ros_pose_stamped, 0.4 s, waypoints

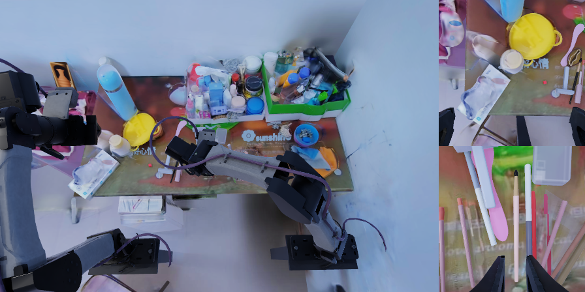R 299 54 62, 47 -4 -88, -11 -99 -1, 16. L 276 361 309, 46 2 -89, 2 -100 -1, 90. Camera -23 13 854, 42 -1 -91, -2 -100 0
right_pose: {position: {x: 0.2991, y: 0.0538, z: 0.0619}, orientation: {x: 0.968, y: -0.054, z: 0.246, w: 0.009}}
right_gripper: {position: 0.0163}
left_pose: {position: {x: 0.2756, y: 0.3608, z: 0.3086}, orientation: {x: -0.971, y: -0.006, z: -0.239, w: 0.009}}
left_gripper: {position: 0.0896}

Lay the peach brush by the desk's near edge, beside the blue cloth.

right_pose: {position: {x: 0.2983, y: 0.0507, z: 0.0365}, orientation: {x: 0.966, y: -0.055, z: 0.253, w: 0.022}}
right_gripper: {position: 0.0151}
